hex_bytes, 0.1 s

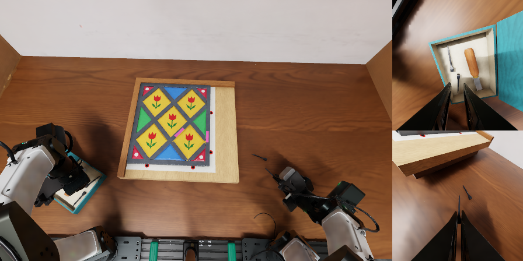R 276 691 158, -44 57 69, 73 -22 64, 6. L -358 690 142, -10 99 -10, -70 0 72, 20. Camera 751, 1 90 43, 100 -2 0

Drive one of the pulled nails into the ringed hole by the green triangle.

9058257958527ED8CAFFF800800800800800800C72
